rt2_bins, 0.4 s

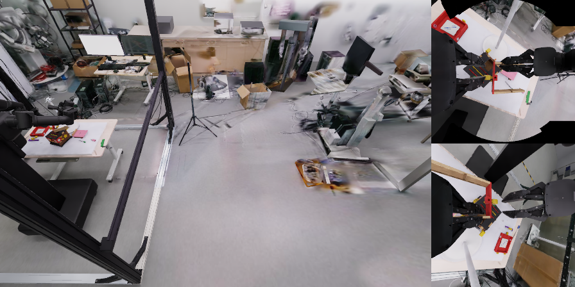R 409 -68 241, -26 64 -73, 90 44 7, 7. L 338 -10 269, 27 -34 -90, -88 -47 -9, 32. Camera -1253 -1711 1713, 67 -1 -74, -2 -100 0

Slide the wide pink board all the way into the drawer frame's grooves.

0 134 137 134 128 128 133 255 128 128 128 128 128 128 178
